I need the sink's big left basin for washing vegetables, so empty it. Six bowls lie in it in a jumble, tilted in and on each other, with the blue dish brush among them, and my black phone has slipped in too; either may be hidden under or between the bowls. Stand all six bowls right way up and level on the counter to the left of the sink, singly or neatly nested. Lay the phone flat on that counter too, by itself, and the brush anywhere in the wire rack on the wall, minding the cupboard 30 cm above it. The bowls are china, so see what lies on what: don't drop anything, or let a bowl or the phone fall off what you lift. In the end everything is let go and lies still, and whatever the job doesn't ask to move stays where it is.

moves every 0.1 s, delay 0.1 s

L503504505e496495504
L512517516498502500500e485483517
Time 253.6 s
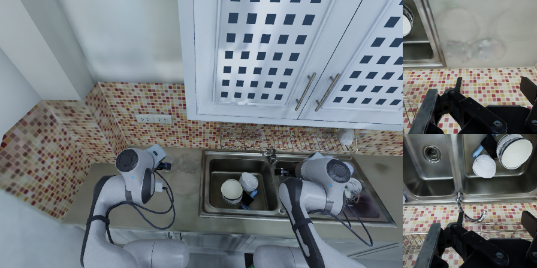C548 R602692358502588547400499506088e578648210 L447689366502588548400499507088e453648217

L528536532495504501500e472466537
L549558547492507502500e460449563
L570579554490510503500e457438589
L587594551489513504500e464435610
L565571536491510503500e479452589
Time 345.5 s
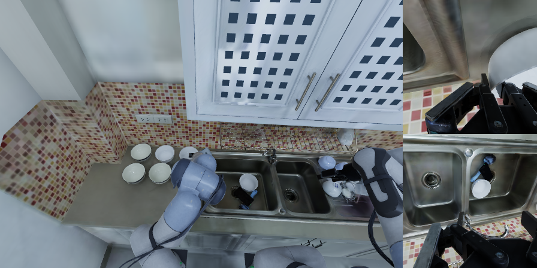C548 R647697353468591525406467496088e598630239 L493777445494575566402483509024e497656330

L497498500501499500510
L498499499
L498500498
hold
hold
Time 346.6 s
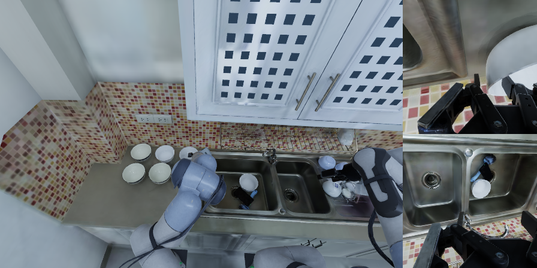C548 R647697353468591525406467496088e598630239 L493776446493574567402484508040e498656330

hold
hold
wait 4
L501487489
L503475478
L507457463497500498500
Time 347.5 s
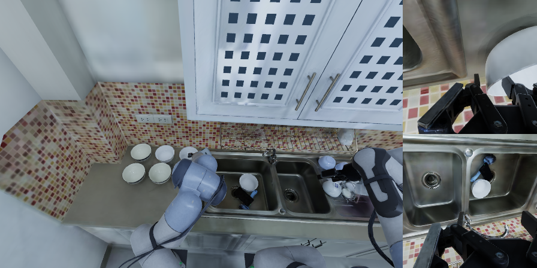C548 R647697353468591525406467496088e598630239 L492776445493573568402483508040e498655328

L512442450494501496500
L520437438490501494500
L527439430488501492500
L539454427487502491500
L549470427487503491500
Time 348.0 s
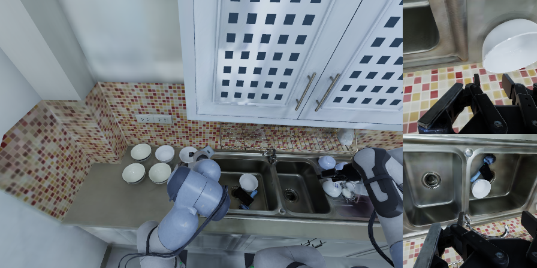C548 R647697353468591525406467496088e598630239 L497756432493576565401486505040e498641310

L560491433487504492500
L565504441488503493500
L570518453489502493500
L571526462490501493500
L569536474491501494500
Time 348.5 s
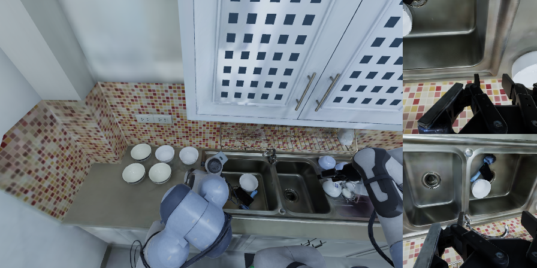C548 R647697353468591525406467496088e598630239 L520754407502585553400498508040e497633289

L570542484491500495500
L569549495491500495500
L568556504491499496500
L565563512491499496500
L564568517491499495500
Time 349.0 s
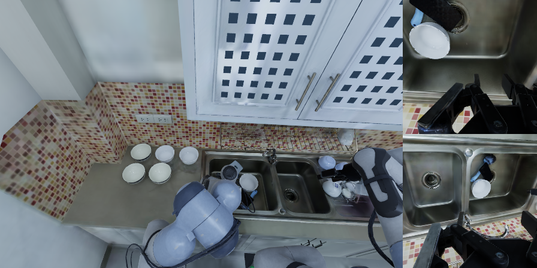C548 R647697353468591525406467496088e598630239 L545769396510590543401507509040e504639293

L561572523491499494500
L559575528490500494500
L551572533491500494500
L545567537491500493500
L537558538492500493500
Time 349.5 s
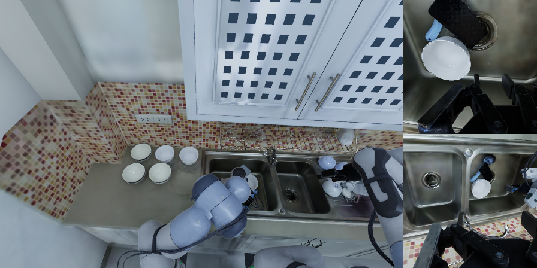C548 R647697353468591525406467496088e598630239 L563795399514593533401513506040e515657309

L531550538493501494500
L523531530495501495500
L518516521497502496500
L515505513498503497500
L513499507498503497500
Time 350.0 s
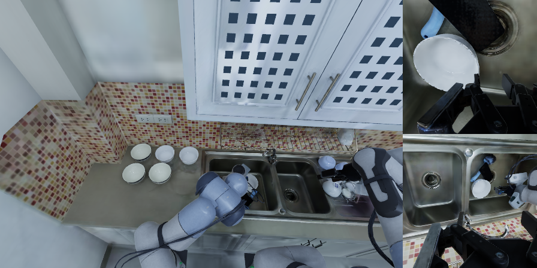C548 R647697353468591525406467496088e598630239 L570810408517595528401516503040e518672320

L512497505498503497500
L510498505498503497500
L507498505499502498500
L503499505
L501500503
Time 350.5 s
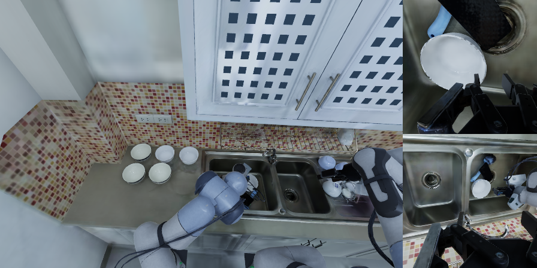C548 R647697353468591525406467496088e598630239 L572809409519594527402519505040e517673322

hold
L501502499
L501502499
hold
hold
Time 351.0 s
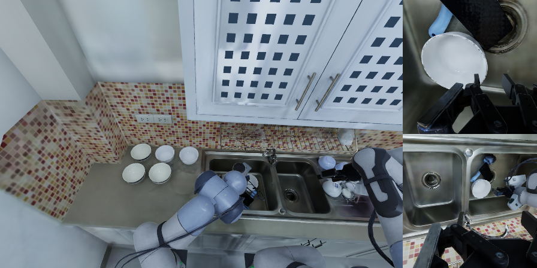C548 R647697353468591525406467496088e598630239 L573810409520595526402519505040e517673323

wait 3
L502511503
L504522505500500499500
L506531508
L507535510
L507533513
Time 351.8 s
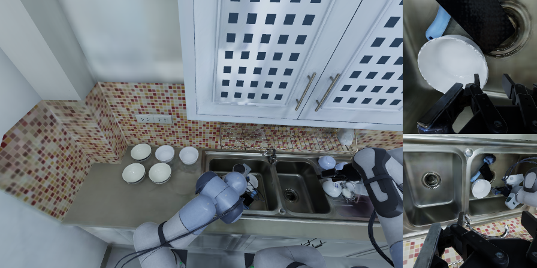C548 R647697353468591525406467496088e598630239 L574815409520595525402519506040e518677324

L507528513
L508523512
L508519511
L507515509
L506513508
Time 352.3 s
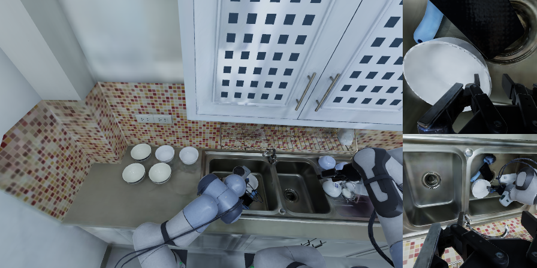C548 R647697353468591525406467496088e598630239 L575825412520595525402519506040e519688327

L504508507
L503504505
L502501504
L501499503
L501499502500498498460
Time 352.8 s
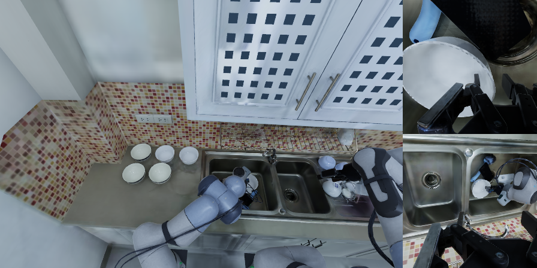C548 R647697353468591525406468496088e598630239 L576828414520594526402519507040e519692327

L501499502500498498460
L500499502500499498461
L500499501500499499476
L500499501500500500491
L500499500500500500495
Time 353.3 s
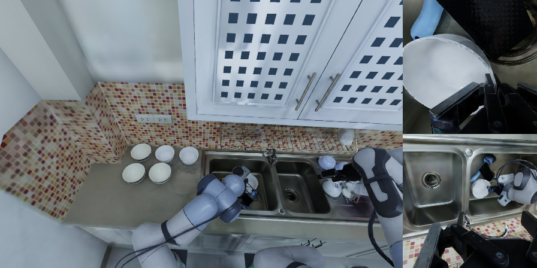C548 R647697353468591525406468496088e598630239 L577828414522594526402521505006e519692329

L501498500501500500495
L501499500501500500495
hold
hold
hold
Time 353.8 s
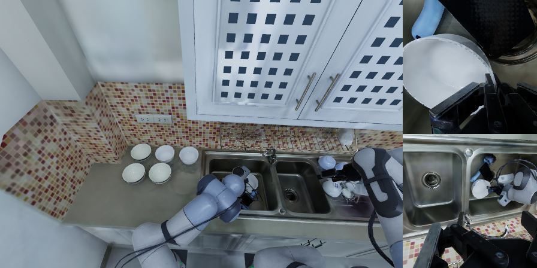C548 R647697353468591525406468496088e598630239 L577828414522594526402521505006e518691329

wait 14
L499492499
L499486499
L499476499
L498466498
L496456490499503501495
L493450480498505501495
L484445469497508502495
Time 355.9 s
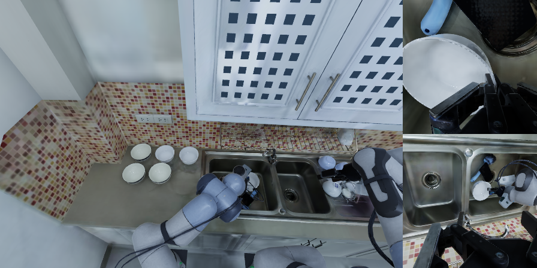C548 R647697353468591525406468496088e598630239 L578821415523593528403522506006e518686328

L476441462497510502495
L479454467498509502495
L483468474498507501495
L489482483498505500495
L493492491498503500495
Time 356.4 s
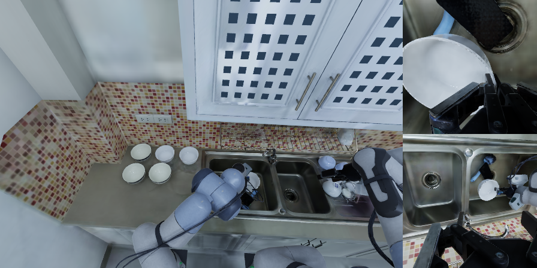C548 R647697353468591525406468496088e598630239 L573807407522594526403520512006e514670324

L496495495499503500495
L498495498
L499494499
L499494499
L499495499
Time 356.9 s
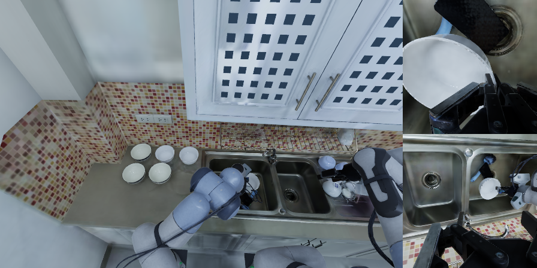C548 R647697353468591525405468496088e598630239 L572806406523594525403520515006e513668324

L499497499
hold
hold
L501502499
hold
